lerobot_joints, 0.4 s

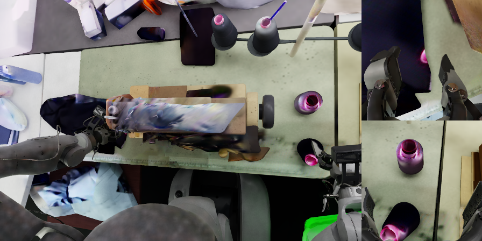R joints -115 -89 141 -129 -54 -44 45, 297 -429 187, 88 9 -47, 13 -99 5, 120. L joints 139 50 -77 -114 -20 0 18, 314 364 77, 35 -21 -91, -47 -88 2, 47. Camera 305 -196 947, 5 30 -95, 2 -95 -30
{"right_j1.pos": -115.5, "right_j2.pos": -89.0, "right_j3.pos": 140.8, "right_j4.pos": -128.9, "right_j5.pos": -53.5, "right_j6.pos": -44.3, "right_j7.pos": 44.6, "right_grip.pos": 99, "left_j1.pos": 139.5, "left_j2.pos": 49.6, "left_j3.pos": -76.7, "left_j4.pos": -114.4, "left_j5.pos": -19.5, "left_j6.pos": 0.4, "left_j7.pos": 18.3, "left_grip.pos": 39}

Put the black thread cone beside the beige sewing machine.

{"right_j1.pos": -127.7, "right_j2.pos": -112.9, "right_j3.pos": 136.6, "right_j4.pos": -135.3, "right_j5.pos": -75.3, "right_j6.pos": -42.0, "right_j7.pos": 15.6, "right_grip.pos": 94, "left_j1.pos": 131.2, "left_j2.pos": 46.3, "left_j3.pos": -59.8, "left_j4.pos": -119.7, "left_j5.pos": -1.1, "left_j6.pos": 0.1, "left_j7.pos": 34.5, "left_grip.pos": 56}
